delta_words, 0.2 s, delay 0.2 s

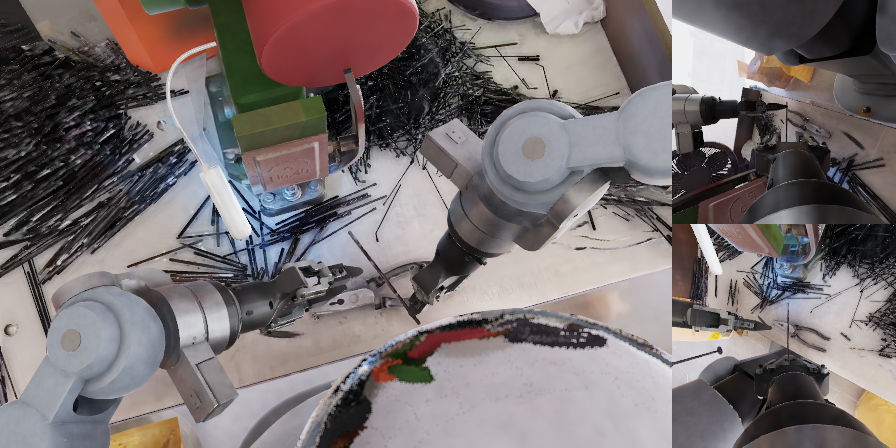R 91 850 129, -27 91 -32, 73 41 54, 3. L 13 826 161, 72 62 31, -50 78 -38, 34. Camera 943, 0 96 27, 100 0 0

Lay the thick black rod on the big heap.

R left 4 near 1 tipleft 1 close 3 L right 0 open 1
